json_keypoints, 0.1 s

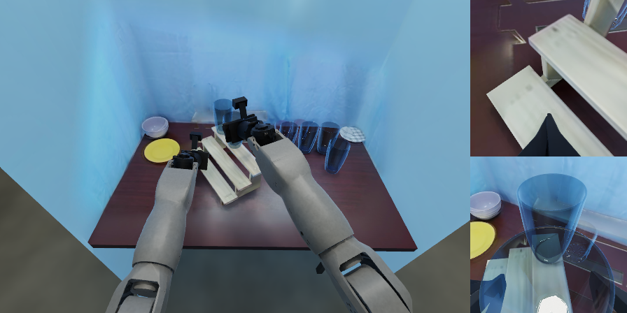R 823 67 215, 81 42 -40, 46 -89 -1, 73. L 821 202 52, 79 -12 -61, -16 -99 0, 0. Base. Head 0 45. Camera 156 62 730, 70 0 -71, 0 -100 0
{"right": {"points": [725.5, 16.5, 263.1, 801.8, 108.4, 215.0, 844.3, 25.4, 214.3]}, "left": {"points": [727.0, 216.3, 124.7, 819.8, 191.6, 52.0, 822.9, 211.4, 52.1]}, "base": [0.0, 0.0, 0.000], "head": [0.000, 0.791]}

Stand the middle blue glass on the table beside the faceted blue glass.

{"right": {"points": [725.9, 15.4, 263.2, 811.9, 88.6, 214.8, 835.6, 41.8, 214.5]}, "left": {"points": [725.2, 216.7, 121.3, 816.3, 192.6, 46.2, 819.4, 212.4, 46.4]}, "head": [0.000, 0.793]}
